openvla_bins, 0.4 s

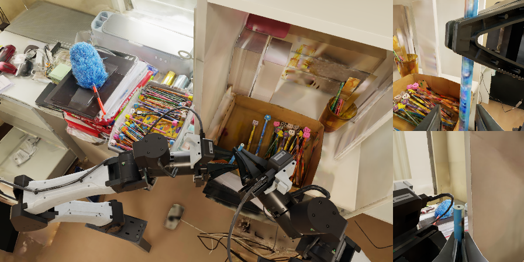R 90 46 536, -59 -77 25, 79 -49 37, 6. L 82 69 593, 100 -5 4, 7 85 -51, 29. Camera 962, 2 -51 -86

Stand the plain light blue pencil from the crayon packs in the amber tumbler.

144 119 139 124 151 144 0 94 127 136 136 117 127 78
